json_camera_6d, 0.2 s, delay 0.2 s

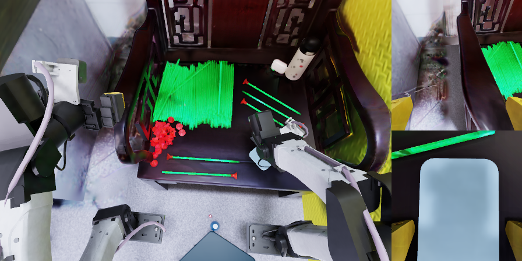R 265 56 717, 43 3 90, 62 71 -32, 93. L -227 -79 477, 12 -56 82, 99 10 -8, 94. Camera 711, -4 -37 -93
{"right": {"position": [0.265, 0.056, 0.717], "rotation": [0.656, -0.699, -0.286, 0.621, 0.715, -0.323], "gripper": 0.093}, "left": {"position": [-0.227, -0.079, 0.477], "rotation": [0.040, -0.823, -0.567, 0.992, 0.102, -0.079], "gripper": 0.094}}

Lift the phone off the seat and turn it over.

{"right": {"position": [0.264, 0.056, 0.718], "rotation": [0.656, -0.698, -0.286, 0.621, 0.715, -0.322], "gripper": 0.035}, "left": {"position": [-0.227, -0.080, 0.477], "rotation": [0.040, -0.822, -0.567, 0.992, 0.103, -0.079], "gripper": 0.094}}
